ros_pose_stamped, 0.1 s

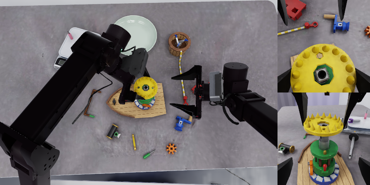R 355 -103 143, 11 97 -20, 99 -11 1, 87. L 363 -5 159, -16 -62 -77, -97 23 2, 76. Camera 148 13 748, 32 0 -95, 0 -100 0
right_pose: {position: {x: 0.3546, y: -0.1029, z: 0.1427}, orientation: {x: -0.576, y: -0.519, z: -0.471, w: 0.419}}
right_gripper: {position: 0.0873}
left_pose: {position: {x: 0.3634, y: -0.0049, z: 0.1589}, orientation: {x: 0.586, y: -0.736, z: 0.203, w: 0.271}}
left_gripper: {position: 0.0756}

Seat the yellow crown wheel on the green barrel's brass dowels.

right_pose: {position: {x: 0.3548, y: -0.1031, z: 0.1428}, orientation: {x: -0.577, y: -0.519, z: -0.471, w: 0.419}}
right_gripper: {position: 0.0878}
left_pose: {position: {x: 0.3652, y: -0.0053, z: 0.1447}, orientation: {x: 0.584, y: -0.738, z: 0.207, w: 0.267}}
left_gripper: {position: 0.0354}
